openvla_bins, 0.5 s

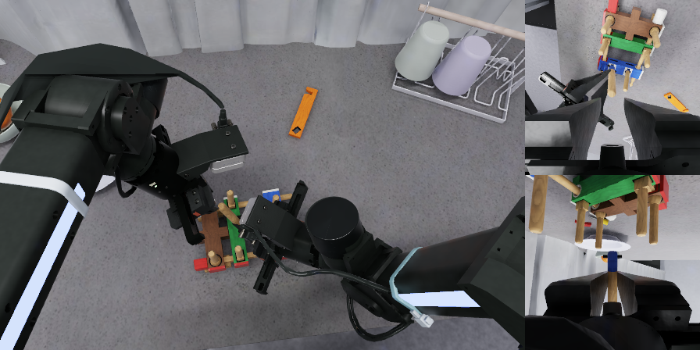R -33 76 620, -82 -18 55, -39 87 -30, 11. L -75 34 540, 41 35 84, -36 -79 50, 27. Camera 756, 1 -38 -92

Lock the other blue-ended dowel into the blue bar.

128 128 128 128 128 128 0 129 129 130 128 128 128 80
